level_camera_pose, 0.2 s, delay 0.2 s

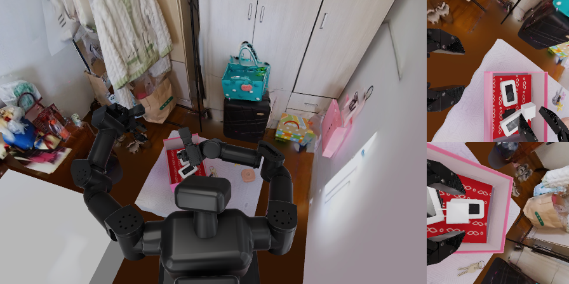R -133 1180 682, -21 82 53, 93 0 37, 40. L -352 1134 759, 41 90 10, 22 0 -97, 25. Camera 1304, 0 84 54, 100 -1 0
R467795421479582553593500537040 L412784440541590510522500403025

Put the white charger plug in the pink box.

R462805425478581555593499538000 L412784440541590510522501403026
